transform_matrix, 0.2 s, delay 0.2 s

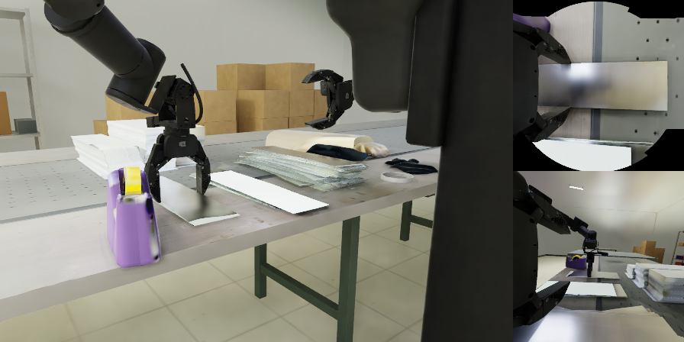R 346 -116 199, 12 98 -18, 5 -19 -98, 108. L 368 229 -3, 0 0 -100, 1 -100 0, 101. Camera -399 581 254, 78 -58 -22, -59 -80 0
right matrix: 0.991 0.054 0.121 0.346 -0.109 -0.188 0.976 -0.116 0.076 -0.981 -0.181 0.199; gripper: 0.108
left matrix: 1.000 0.007 0.002 0.368 0.007 -1.000 0.001 0.229 0.002 -0.001 -1.000 -0.003; gripper: 0.101

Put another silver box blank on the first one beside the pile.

right matrix: 1.000 0.004 -0.001 0.346 0.001 -0.006 1.000 -0.087 0.004 -1.000 -0.006 0.196
left matrix: 1.000 0.004 -0.002 0.367 0.004 -1.000 0.001 0.228 -0.002 -0.001 -1.000 -0.005; gripper: 0.090
